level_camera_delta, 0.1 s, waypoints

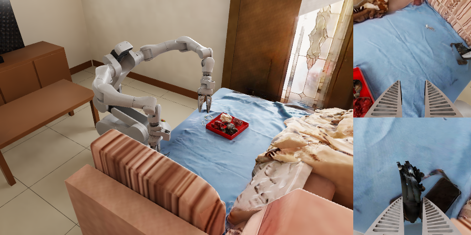R -124 1156 1239, 3 99 -13, -27 -12 -96, 39. L 191 1010 1560, -8 83 -55, -93 -27 -27, 52. Camera 1257, 0 56 83, 100 0 0

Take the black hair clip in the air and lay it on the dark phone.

R488499487500503500496 L500503502501500501502
